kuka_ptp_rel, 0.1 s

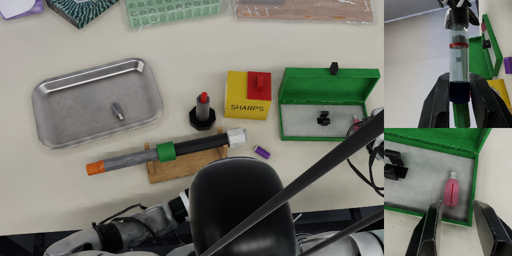R joints -17 -72 21 27 65 14 19, 325 -384 42, 79 -1 -61, 6 -99 10, 30. L joints -32 54 -70 -19 64 -1 28, 197 -39 100, 29 -95 10, 22 -3 -97, 18. Camera -104 74 908, 48 -5 -87, -11 -99 0

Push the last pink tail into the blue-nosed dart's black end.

R: PTP_REL {A1 -0.97, A2 1.35, A3 0.23, A4 0.31, A5 -0.21, A6 0.63, A7 -2.29}
R: GRIP(30.4)
L: GRIP(0.0)
